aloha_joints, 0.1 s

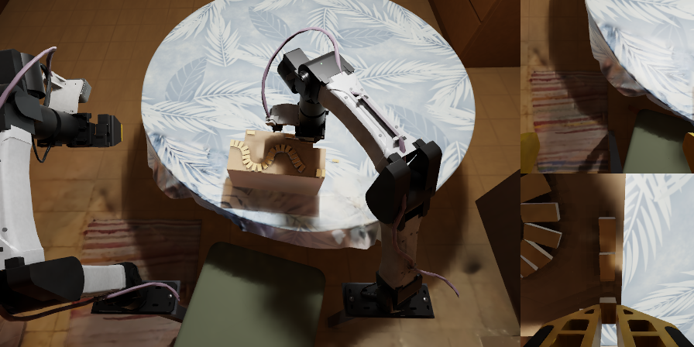R joints 31 117 119 -85 8 -53, 366 -121 187, 18 -5 -98, 98 -11 18, 8. L joints 13 77 98 -83 8 11, 279 354 305, 48 -2 -88, 1 -100 3, 93. Camera -112 -23 841, 48 3 -87, 2 -100 -2
[0.227, 1.350, 1.711, -1.453, 0.134, 0.184, 0.99, 0.532, 2.036, 2.077, -1.487, 0.140, -0.923, 0.08]

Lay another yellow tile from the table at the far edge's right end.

[0.227, 1.350, 1.711, -1.453, 0.134, 0.184, 1.00, 0.530, 2.074, 2.077, -1.488, 0.136, -0.918, 0.03]
